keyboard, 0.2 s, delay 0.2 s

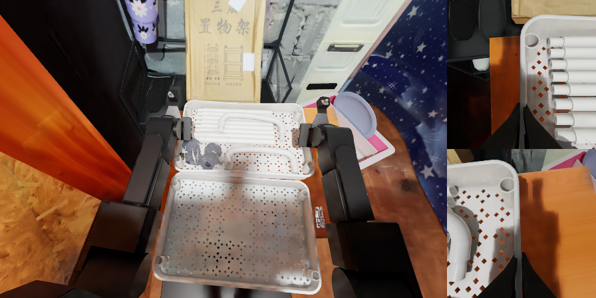R 274 528 364, 5 79 61, 100 0 -9, 4. L -135 533 390, 5 80 60, 100 -2 -6, 3. Base. Camera 649, 1 86 50, 100 -1 0

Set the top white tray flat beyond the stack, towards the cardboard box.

R> w6 x4 L> f2 w5 x3
